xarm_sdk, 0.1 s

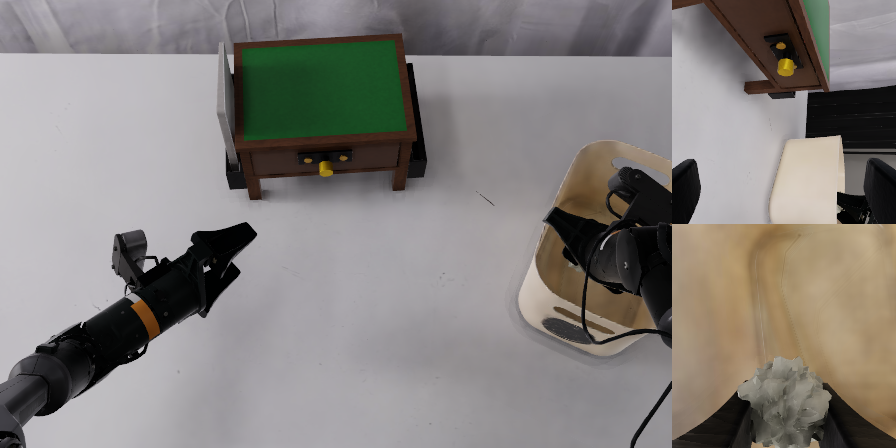R 371 -299 140, 41 -4 -91, -55 -81 -21, 32. L 358 137 159, 69 -66 -29, 10 -31 95, 90. Camera -9 8 972, 45 1 -89, 2 -100 0
right.set_servo_cartesian([370.8, -298.7, 139.9, -166.9, -20.7, -39.1])
right.set_gripper_position(273)
left.set_servo_cartesian([358.1, 137.3, 158.6, 106.8, -8.4, 43.5])
left.set_gripper_position(763)

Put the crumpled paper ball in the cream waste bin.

right.set_servo_cartesian([370.5, -298.7, 139.7, -166.7, -21.0, -39.2])
right.set_gripper_position(432)
left.set_servo_cartesian([358.0, 137.4, 158.7, 106.8, -8.5, 43.5])
left.set_gripper_position(772)
